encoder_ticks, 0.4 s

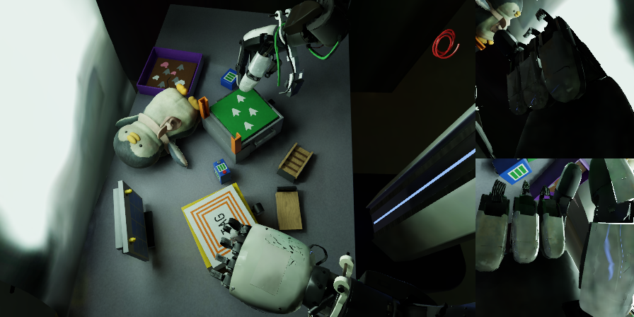R joints -15 -75 52 127 93 -82, 459 -103 117, 82 45 -35, -26 84 47, 14, tips 42 92 66, 45 53 71, 24 75 5, 38 73 -10, 51 70 -25. L joints 73 -32 57 -11 -62 35, 437 282 188, 8 -74 -67, 93 -19 31, 35, tips 34 -99 75, 37 -39 78, 22 -73 12, 37 -72 -1, 51 -71 -14. Camera 461 380 678, 1 -46 -89, -100 -2 0
1872,1189,2639,3497,3111,1117,14,42,92,66,45,53,71,24,75,5,38,73,-10,51,70,-25,2883,1688,2702,1923,1345,2446,35,34,-99,75,37,-39,78,22,-73,12,37,-72,-1,51,-71,-14

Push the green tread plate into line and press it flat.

1871,1128,2718,3408,3120,924,2,42,89,65,45,57,70,24,75,5,38,73,-10,51,70,-25,2883,1688,2702,1923,1345,2446,40,34,-99,75,37,-40,78,22,-73,12,37,-72,-1,51,-71,-14
